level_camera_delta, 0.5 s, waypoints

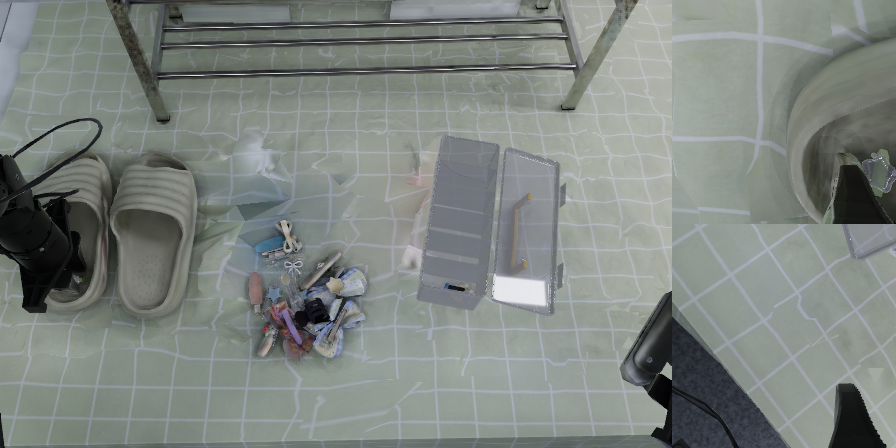R 319 600 146, -13 91 39, 56 -26 79, 30. L -347 729 289, 1 100 -3, 0 3 100, 25. Camera 761, 0 89 45, 100 0 0

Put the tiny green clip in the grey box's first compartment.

R500500500500500500500 L500504501500500500495
